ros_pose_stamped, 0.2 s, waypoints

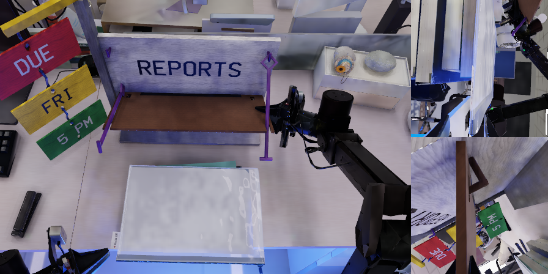R 482 -212 173, 53 81 -24, -46 4 -89, 6. L 180 178 103, 40 -90 -15, 5 -14 99, 28. Camera 6 -6 899, 49 -7 -87, -10 -99 3
right_pose: {position: {x: 0.4825, y: -0.2119, z: 0.1728}, orientation: {x: -0.691, y: 0.378, z: -0.048, w: 0.615}}
right_gripper: {position: 0.0061}
left_pose: {position: {x: 0.1802, y: 0.1784, z: 0.1028}, orientation: {x: 0.743, y: 0.151, z: 0.140, w: 0.637}}
left_gripper: {position: 0.0277}

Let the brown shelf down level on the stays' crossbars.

right_pose: {position: {x: 0.4825, y: -0.2119, z: 0.1729}, orientation: {x: -0.691, y: 0.377, z: -0.049, w: 0.614}}
right_gripper: {position: 0.0000}
left_pose: {position: {x: 0.1803, y: 0.1953, z: 0.1177}, orientation: {x: 0.725, y: 0.181, z: 0.160, w: 0.645}}
